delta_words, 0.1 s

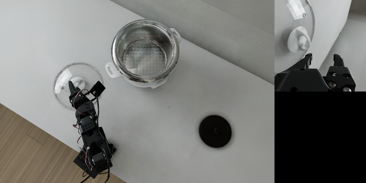R -221 796 214, -39 44 81, -40 -87 28, 36. Camera 891, 0 97 24, 100 0 0

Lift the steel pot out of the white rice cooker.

R right 6 up 18 away 1 tipaway 3 ccw 3 tipright 7 open 1
